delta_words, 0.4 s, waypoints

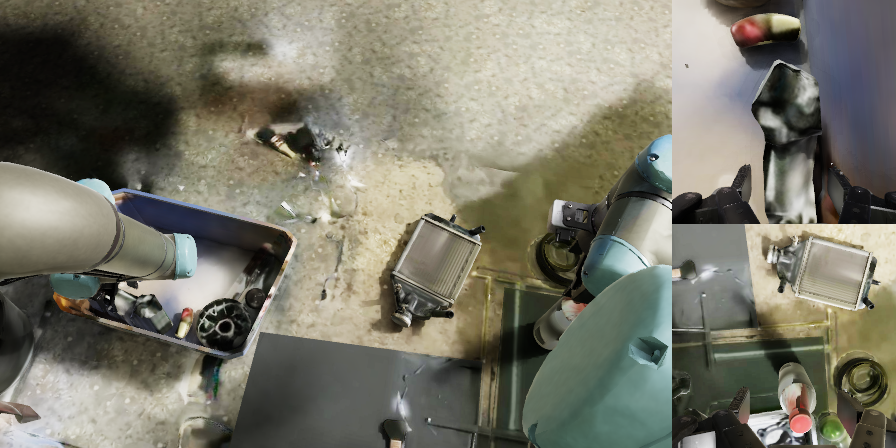R 375 859 344, -1 100 0, 26 0 97, 73. L -446 1158 408, -10 97 -23, -38 -25 -89, 64. Camera 1219, 0 89 45, 100 0 0

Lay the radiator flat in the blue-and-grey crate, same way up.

R right 0 close 1 L right 17 up 93 away 4 tipaway 0 close 1
